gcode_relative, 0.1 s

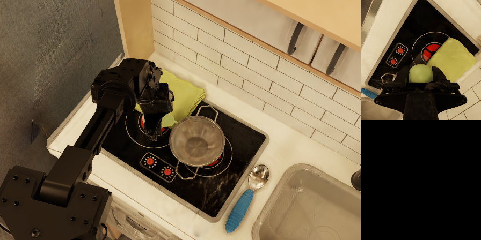R 301 83 78, 10 -9 -99, 79 62 2, 39. Camera 24 -158 838, 36 25 -90, 57 -82 0

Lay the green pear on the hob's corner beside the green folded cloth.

G91 G1 X-8.4 Y11.0 Z-3.0 A0.2 B-0.1 C-0.3 S34.6
